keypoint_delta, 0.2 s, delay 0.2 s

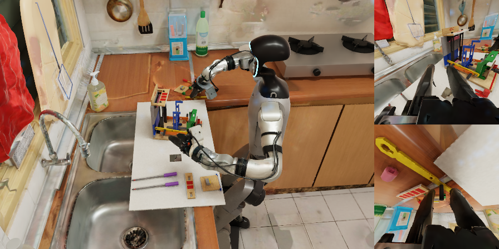R 38 886 1312, -37 87 34, -68 -1 -73, 28. L -40 778 865, -67 5 74, 73 18 66, 23. Camera 919, 0 64 77, 100 0 0

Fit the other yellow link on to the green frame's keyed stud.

R498506501504500504498501497 L500500500503501503497499497
